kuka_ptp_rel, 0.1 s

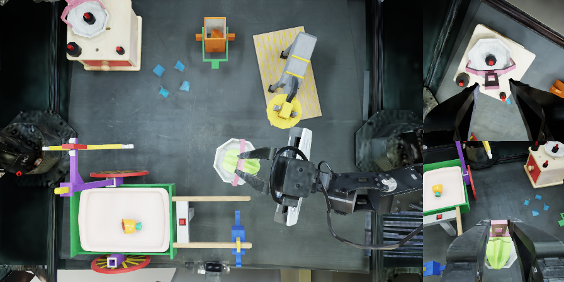R joints 15 -22 27 -42 34 51, -28 -48 302, 16 85 -50, 98 -18 -1, 18. L joints 56 -3 -1 8 89 -64, 310 296 246, 12 7 -99, 49 -87 0, 36. Camera -3 0 852, 3 1 -100, 0 -100 -1

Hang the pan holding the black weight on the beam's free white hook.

R: GRIP(4.8)
L: PTP_REL {A1 0.00, A2 0.01, A3 -0.10, A4 0.00, A5 0.10, A6 0.02}
L: GRIP(36.3)
